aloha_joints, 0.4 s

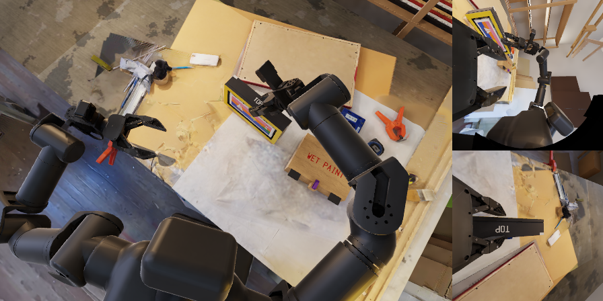R joints 68 -156 -71 -75 -83 48 31, 590 -6 163, 18 46 -87, 93 -37 -1, 56. L joints 25 55 35 -125 62 17 -75, 304 213 291, 8 -100 -3, -100 -8 -3, 75. Camera 158 -38 957, 27 9 -96, 36 -93 1
[0.430, 0.959, 0.618, -2.188, 1.083, 0.291, -1.311, 0.70, 1.190, -2.729, -1.235, -1.301, -1.443, 0.837, 0.545, 0.52]

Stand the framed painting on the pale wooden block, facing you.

[0.430, 0.959, 0.618, -2.188, 1.083, 0.291, -1.311, 0.70, 1.200, -2.728, -1.231, -1.304, -1.439, 0.832, 0.537, 0.14]
